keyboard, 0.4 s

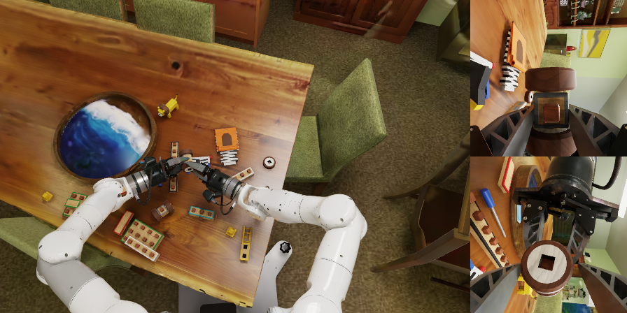R -172 1134 463, -86 11 50, -11 -99 4, 58. L -191 1139 485, 85 17 50, 13 -99 11, 31. Camera 1285, -1 91 41, 100 1 0

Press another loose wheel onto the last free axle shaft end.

R> d15 r2 s8 x1 L> s1 x13
